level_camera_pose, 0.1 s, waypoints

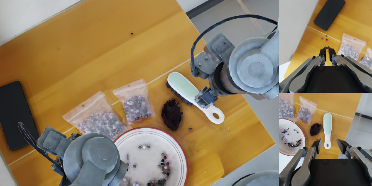R 156 1029 298, -11 99 11, 70 0 72, 53. L -177 1069 165, -30 94 17, 50 0 87, 7. Camera 1139, 0 96 28, 100 0 0
R539757325489599511570500572053 L456767291470594517550500587007

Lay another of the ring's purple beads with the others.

R539757325488599510570501572054 L451774291465591520549500587000
